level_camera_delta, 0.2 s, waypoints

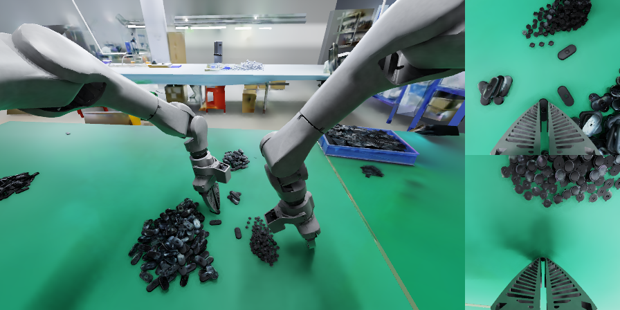R 255 575 360, 40 91 4, -10 0 99, 7. L -65 569 504, 17 98 -7, -42 1 -91, 12. Base. Camera 593, 0 54 84, 100 0 0

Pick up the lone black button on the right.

R500493499500501501497 L498499501500500501488 B500500500
